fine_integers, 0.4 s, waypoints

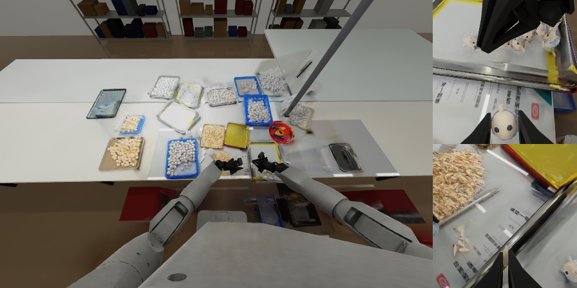R 510 -213 70, 48 62 -61, 73 -67 -11, 5. L 469 -118 70, 16 -85 -51, -98 -19 1, 25. Base. Head 0 62. Camera 162 59 983, 48 1 -88, 2 -100 0
50967,-21305,7047,-23013,-9375,-10511,499,46861,-11771,6958,17699,-14463,9938,2478,0,0,0,0,10782

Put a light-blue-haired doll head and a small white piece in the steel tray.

58438,-29820,6813,-26860,-7206,-8276,317,46899,-19487,6220,20427,-14298,9084,2165,-3,0,5,0,10776
